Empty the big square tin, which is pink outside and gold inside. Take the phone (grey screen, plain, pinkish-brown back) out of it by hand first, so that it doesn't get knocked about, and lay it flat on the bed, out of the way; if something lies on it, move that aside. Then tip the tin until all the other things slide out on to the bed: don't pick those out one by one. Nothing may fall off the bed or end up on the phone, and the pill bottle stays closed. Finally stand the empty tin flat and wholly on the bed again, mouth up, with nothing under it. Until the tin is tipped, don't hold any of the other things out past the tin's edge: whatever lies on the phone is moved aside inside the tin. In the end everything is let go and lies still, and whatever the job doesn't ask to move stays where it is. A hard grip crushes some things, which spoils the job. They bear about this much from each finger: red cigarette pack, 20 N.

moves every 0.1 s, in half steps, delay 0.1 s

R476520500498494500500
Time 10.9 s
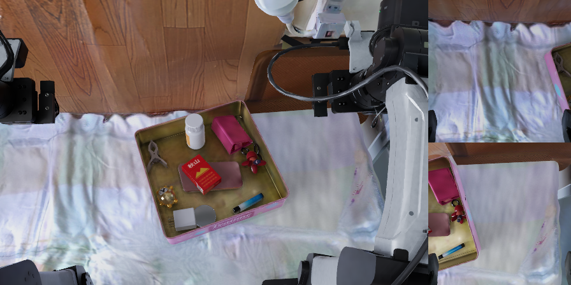C558 R555631353495589545600502507098 L418628346495588548600502506098

R454538500498488498500
R460528500500490498500
R456524498502490498500
R450526501504488498500
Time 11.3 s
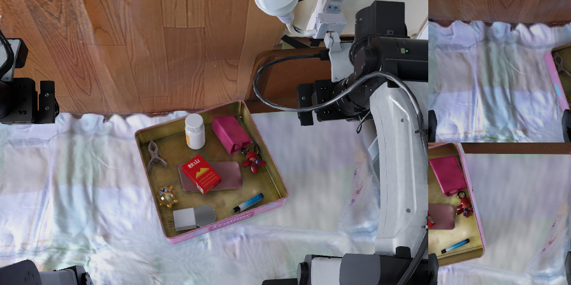C558 R549637353493591541599502514098 L418628346495588548600502506098

R442536501502486498500
R440540501502486498493
R438542500502486498493
R436542498502486498500
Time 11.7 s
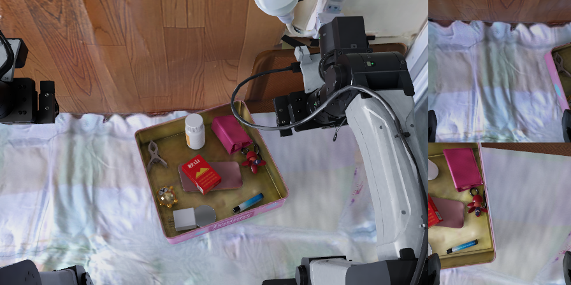C558 R536647353488592538596502526092 L418628346495588548600502506098

R436542500502486498500
R436542500502486498500
R438544500502486498500
R436548502500486498495
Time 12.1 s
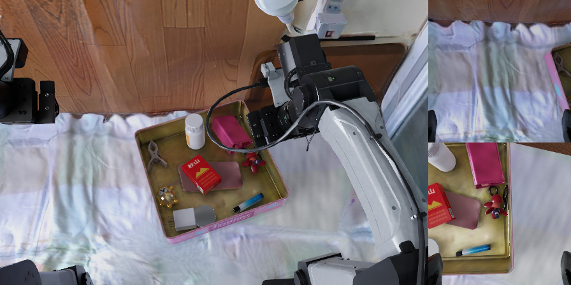C558 R525655353485592537593501537091 L418628346495588548600502506098

R436552502498486498495
R435554504496486498500
R436554502496486496500
R434552502498484498500
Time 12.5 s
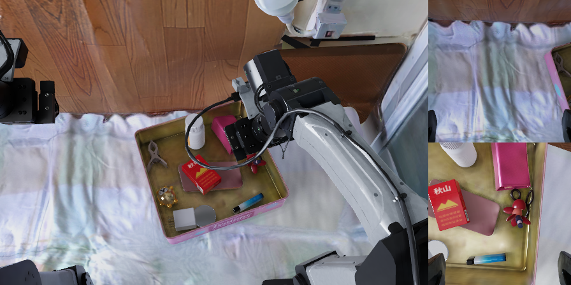C558 R514665353482593533589501546087 L418628346495588548600502506098

R434552502498484498500
R434554502498484498495
R432556502498484498495
R438552500498484498500
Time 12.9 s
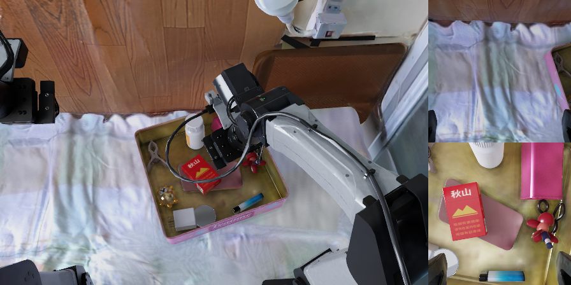C558 R504673353480593530584501554083 L418628346495588548600502506098

R456536500498490498500
R464528501498492498500
R464524503500492498500
R461524505500492500500
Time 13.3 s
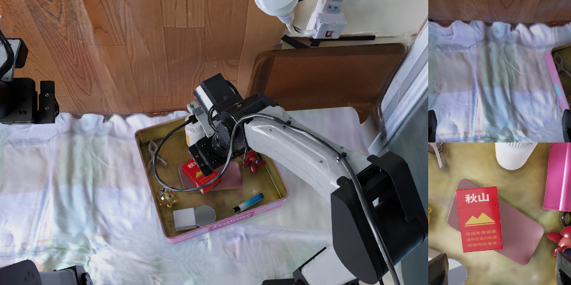C558 R498680353480595525580501560083 L418628346495588548600502506098

R465518505502492500500
R469512505502494500500
R472508503504494500500
R473506506504494502500
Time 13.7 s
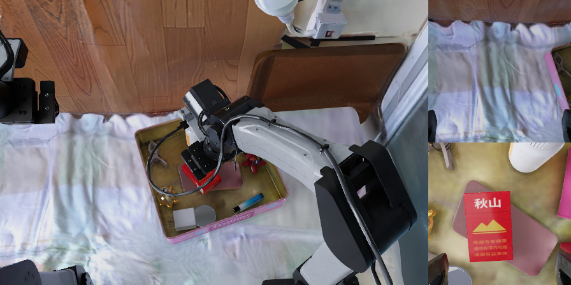C558 R495683352480595524578501562083 L418628346495588548600502506098

R475504508504496502500
R475508506502496502500
R474508504502494502500
R477502506504496502500
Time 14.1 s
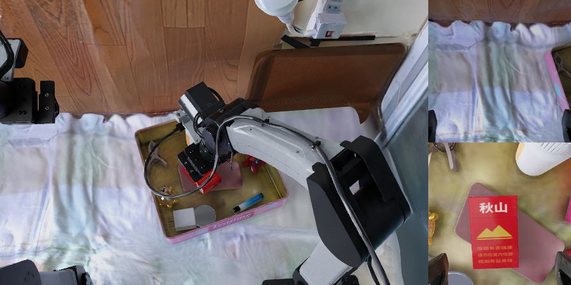C558 R493685353480595523578501563083 L418628346495588547600502506098

R481496506
R484494505
R486494505
R486494505
R485494507
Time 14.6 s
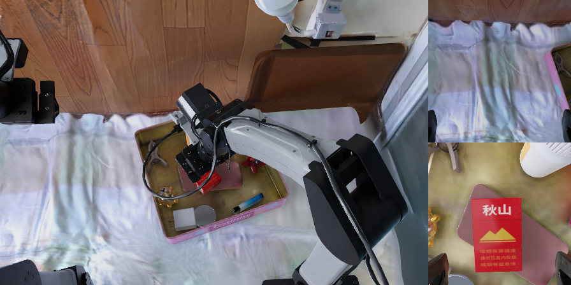C558 R492685353479595524577501564083 L418628346495588547600502506098

R490496505
R493496505
R495494506
R495494506
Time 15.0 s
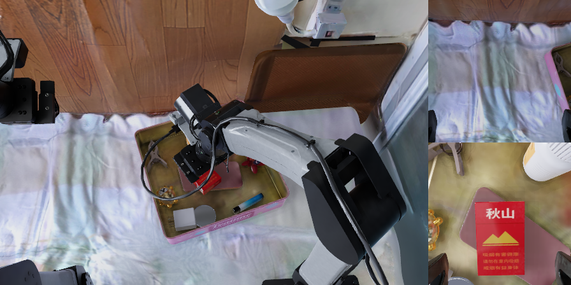C558 R491685353479595524576501564083 L418628346495588547600502506098

R495494506
R495494506
R495494506
R498494504
R498496502
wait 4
R500518500
R500536498
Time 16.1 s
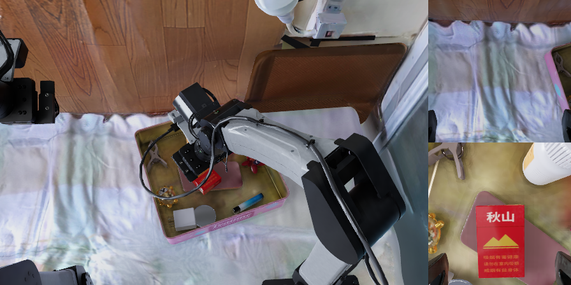C558 R490684354478594526577501564083 L418628346495588547600502506098

R505562494
R514588481493498493500
R520596476489498491500
R520590474489498491500
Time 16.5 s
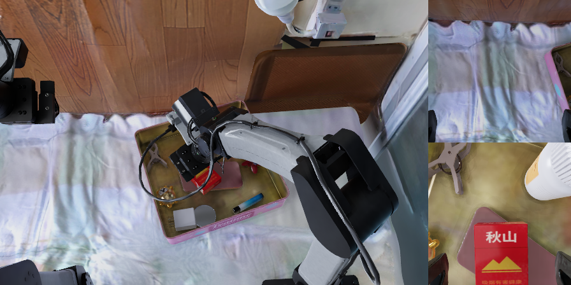C558 R488692356475593528577501564083 L418628346495588547600502506098

R520570476491500491500
R520556476493498493500
R518540478493498493500
R518530478493500493500
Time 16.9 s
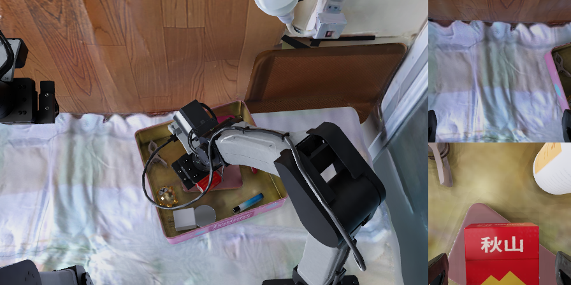C558 R488698356476593527577501564083 L418628346495588547600502506098

R518526478493500493500
R518524480493500493500
R518524480492500495495
R518524480492500495495
R516522481494500495495
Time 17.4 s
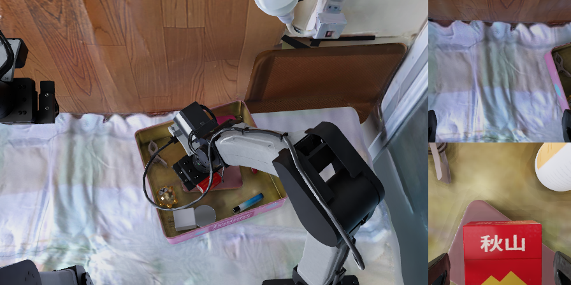C558 R489701354478594526577501564078 L418628346495588547600502506098

R509512489496500498495
R505506494498500500495
R502502498500500500495
R502502500500500500495
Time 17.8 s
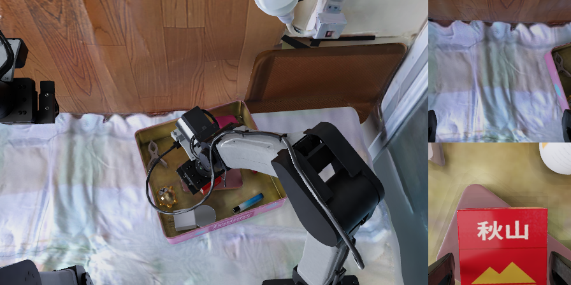C558 R490702353479595524577501564071 L418628346495588547600502506098

R500498502500500500495
R498498502500500500495
R498498502500500500495
hold
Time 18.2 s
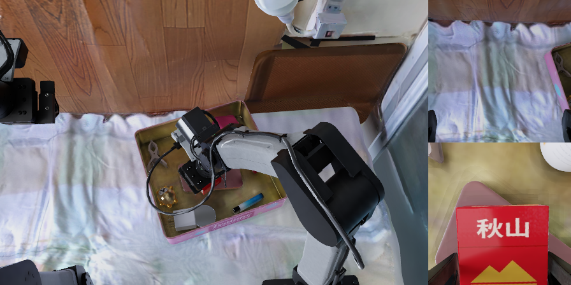C558 R491702353479595524577501564064 L418628346495588547600502506098

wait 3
R498496502
R498496502502500502495
R498496502502500502495
R498498502502500500495
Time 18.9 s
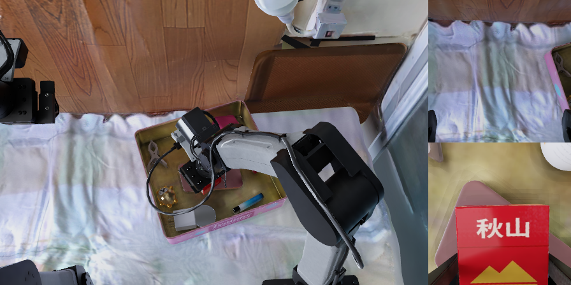C558 R491702353479595524577501564058 L418628346495588547600502506098

R498496502502500500495
R498496502
R498496502
hold
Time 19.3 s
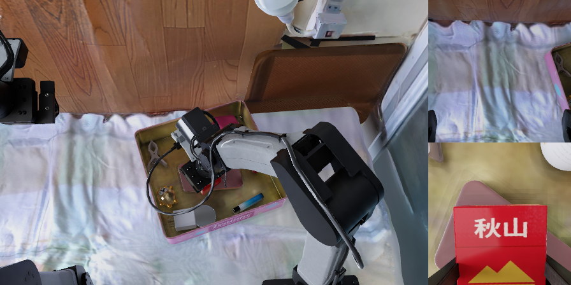C558 R491702352480595524577500564055 L418628346495588547600502506098

hold
R498486504
R495476508
R495448506
R496422504
R493430509505500507500
R489446513509500509500
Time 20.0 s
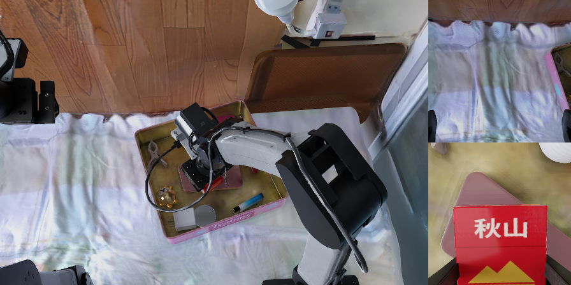C558 R491695352480595523577500564055 L418628346495588547600502506098

R493472509506500505500
R498482504
R498482504
R498482504
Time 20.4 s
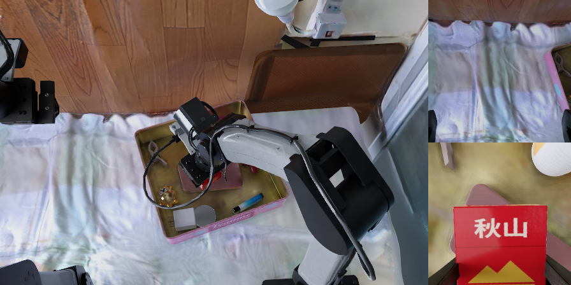C558 R491694352480595523577500564055 L418628346495588547600502506098

R497482506
R495484506
R498492504
hold
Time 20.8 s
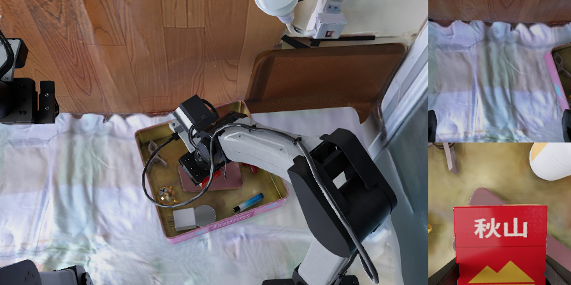C558 R490692353479594525577500564055 L418628346495588547600502506098

hold
hold
R496500478500508500500
R490500453498516500500
R487502426498526500500
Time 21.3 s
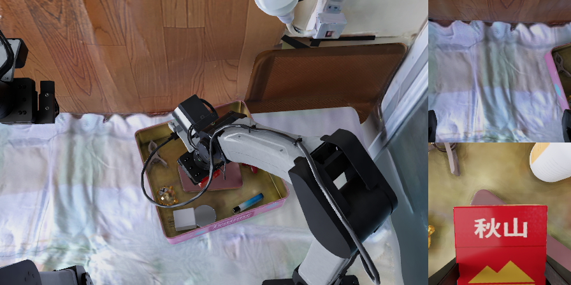C558 R488690351478594527577500563055 L418628346495588547600502506098

R494514411496534498500
R508526430494532495500
R512526437494534495500
R513524441495534493500
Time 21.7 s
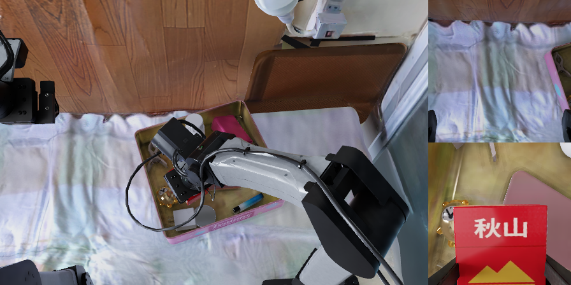C558 R484689340480594529584501554055 L418628346495588547600502506098

R510522435497532494500
R512522453498528496500
R517530463498524496500
R521536472497522494500
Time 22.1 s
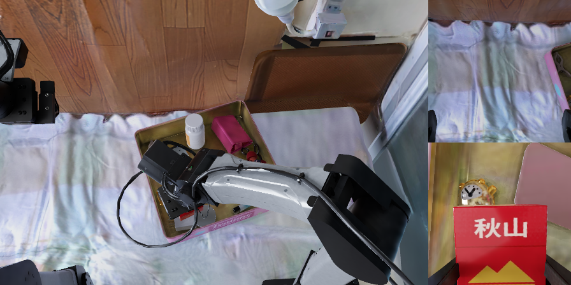C558 R482690331483594530590502544055 L418628346495588547600502506098

R521540472497518492500
R518538476499514492500
R520540478499512492500
R520538484499510492500
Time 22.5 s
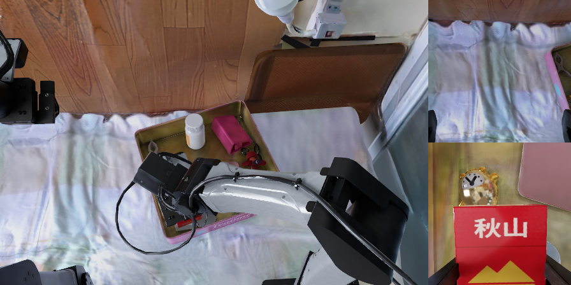C558 R482691328485594531592502539055 L418628346495588547600502506098

R519540492499506492500
R518542496499504492500
R521548494497502490500
R523548492497502490500
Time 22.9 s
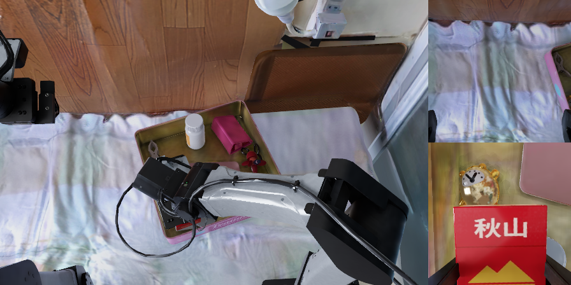C558 R481692328484593532593504537055 L418628346495588547600502506098

R523544492497502490500
R523540492497502490500
R521536494497502490500
R521536494497502490500
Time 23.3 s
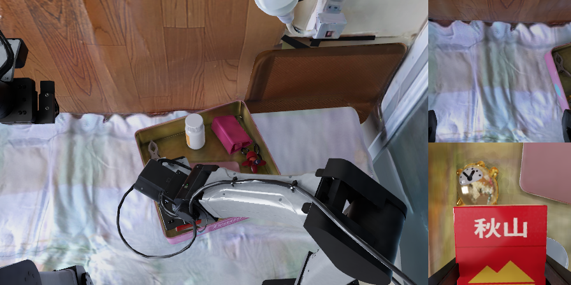C558 R481693328484594531593504537055 L418628346495588547600502506098

R521536494497502490500
R519530494497502490500
R510516497499500494515
R504506500500500498515
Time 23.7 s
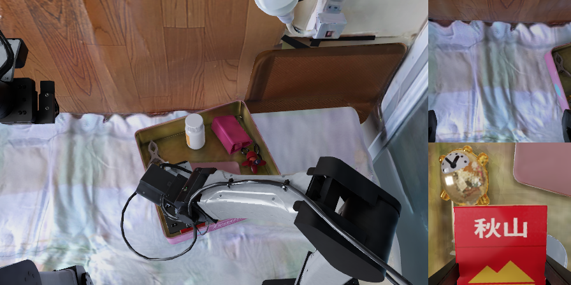C558 R484697327488595530593500536062 L418628346495588547600502506098

R502502500500500498508
hold
hold
hold
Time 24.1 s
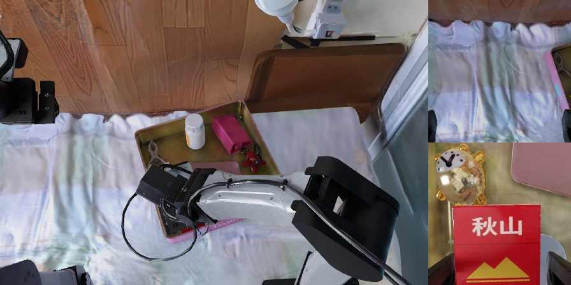C558 R484697327489595530593499536069 L418628346495588547600502506098

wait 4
R496486502
R490474505
R483448509
R477422512503500508500
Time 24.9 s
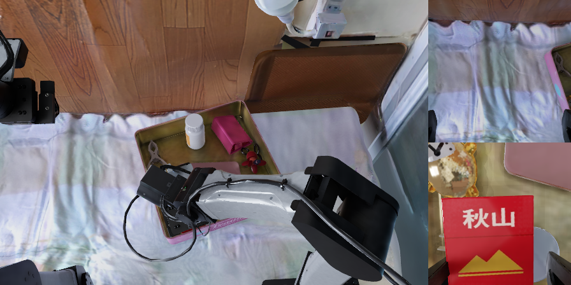C558 R486695326494596528593496536069 L418628346495588547600502506098

R486420517503488508500
R494418524501478508500
R499434532499464506500
R501452538498454504500
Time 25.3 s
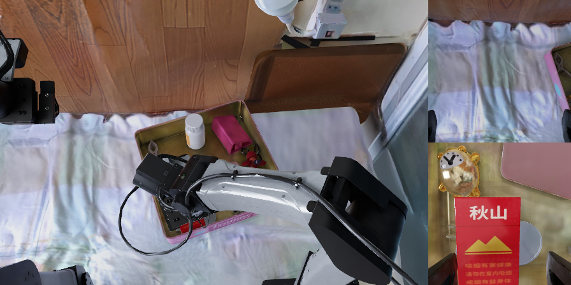C558 R487688328493596527591495542069 L418628346495588547600502506098

R503466538494446499500
R501470536492442497500
R499474538494440499505
R499482536492438497505
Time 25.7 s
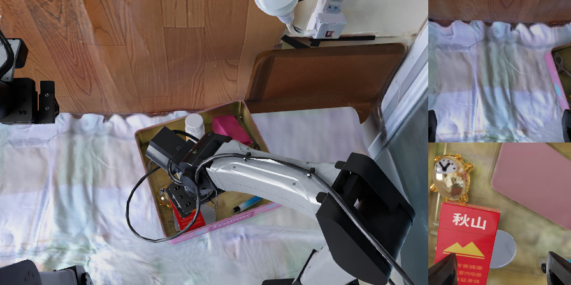C558 R490685334491597522579493561072 L418628346495588547600502506098

R503486534490438495506
R501486536490438497500
R499484538492438497505
R501484538492440497500
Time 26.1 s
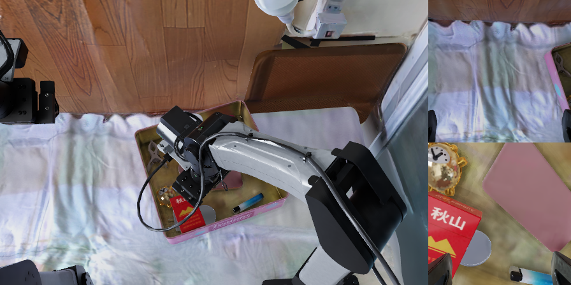C558 R494685340495599513557493582079 L418628346495588547600502506098

R501486538492440499500
R502486540492440499500
R502486540492440499506
R502486540492440499506
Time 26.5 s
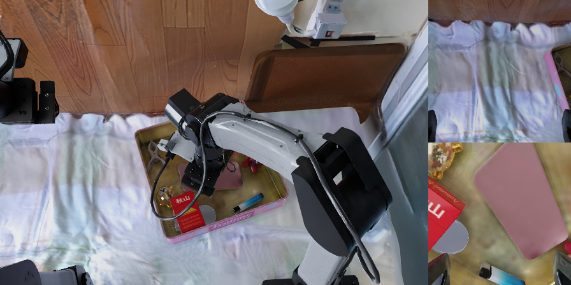C558 R497685345498600506537495593083 L418628346495588547600502506098

R497486530496456504500
R497486530496458504500
R497486528496462504500
R497488530496464504500
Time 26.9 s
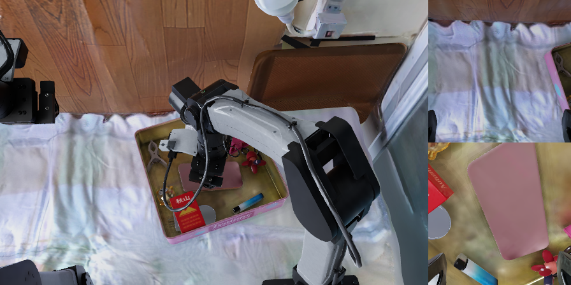C558 R498685349500600503517497599086 L418628346495588547600502506098

R496488522497472506500
R496488520497476506512
R498488522498476504512
R500488526496476504506
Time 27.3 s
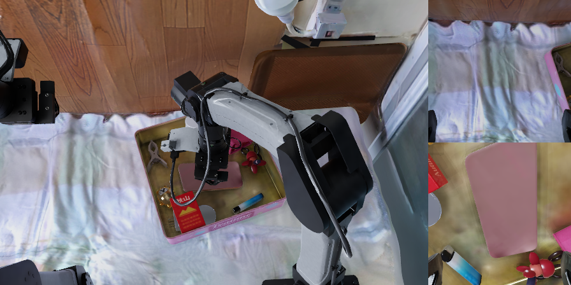C558 R499685351501600501504499600097 L418628346495588547600502506098

R500490526496474504500
R500490524498478504500
R496490518499484506500
R495488514499490506500
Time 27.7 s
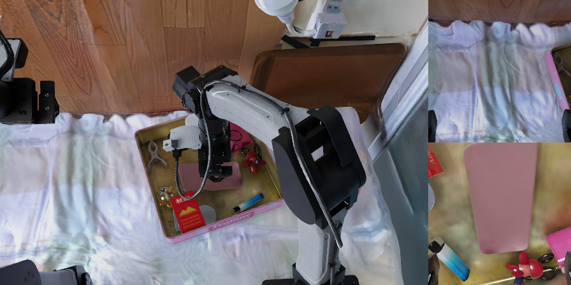C558 R500685353503600499494502600097 L418628346495588547600502506098

R495488512499494506500
R495488512501496506500
R495490512501498506500
R495492510
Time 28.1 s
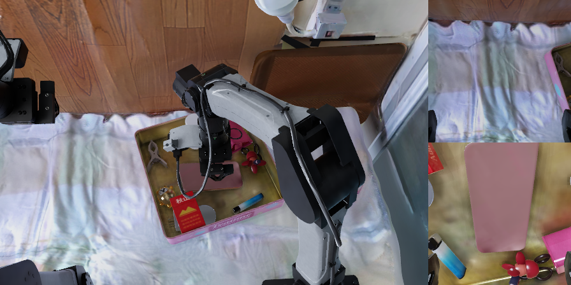C558 R500684354503600499492501600097 L418628346495588547600502506098

R495494506
R494498501
R496500498
hold
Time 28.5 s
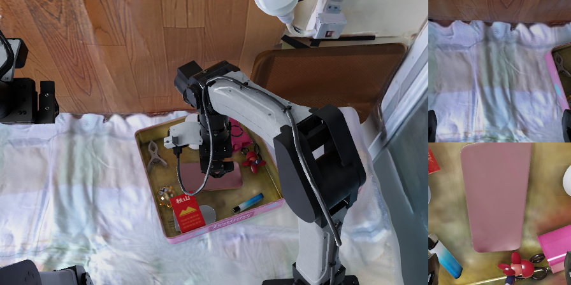C558 R499684355501600499492501600097 L418628346495588547600502506098

hold
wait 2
R498520496500504500500
R499542492
R499570484498508500500
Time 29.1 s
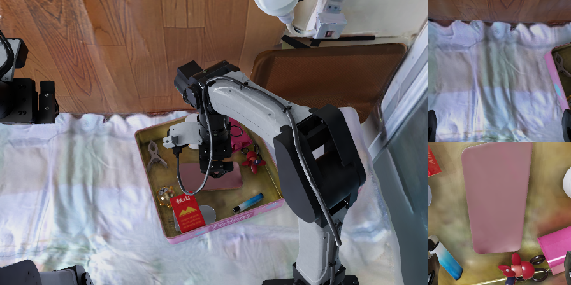C558 R498686356499600501492498600097 L418628346495588547600502506098

R508594473492510495500
R508574473492508495500
R508572475492506495500
R504574480496504498500
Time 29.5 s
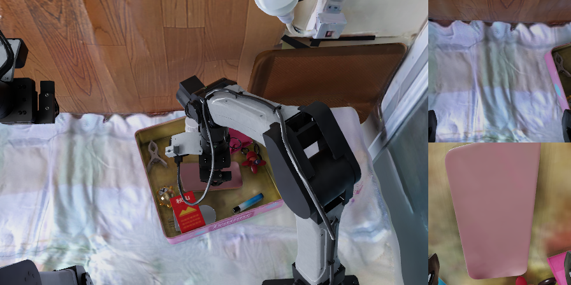C558 R499695355499600501495499600097 L418628346495588547600502506098

R506570480494504495500
R510558473493502493500
R508534479494502495500
R506520480
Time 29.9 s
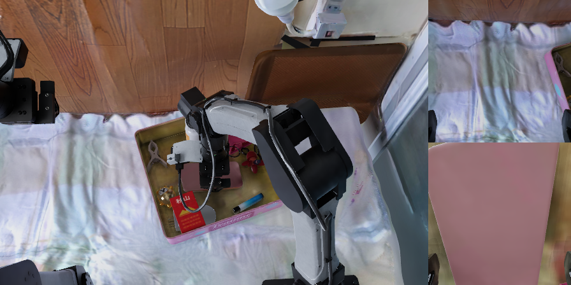C558 R499703354499600500495500600097 L418628346495588547600502506098

R506518482
R504518482
R504518482
R504516482
R503512484
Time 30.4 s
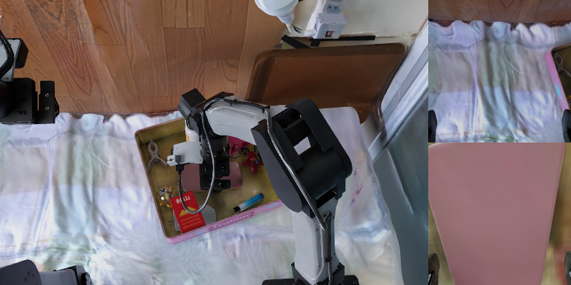C558 R499704353500600499496501600097 L418628346495588547600502506098

R503508490
R500504496500500500466
R500502498500500500466
R500500498500500500484
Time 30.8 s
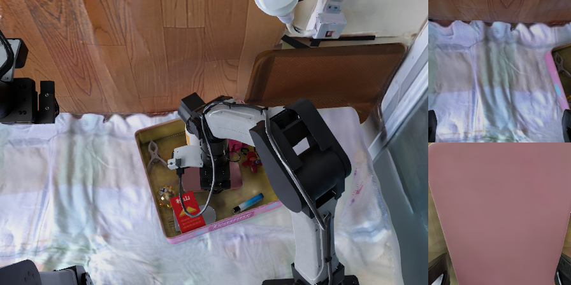C558 R499705353500600498496502600074 L418628346495588547600502506098

R502500498500500500491
R502500498500500500491
R502500496500500500491
R500486500
R498474502
R498438504
R495402506
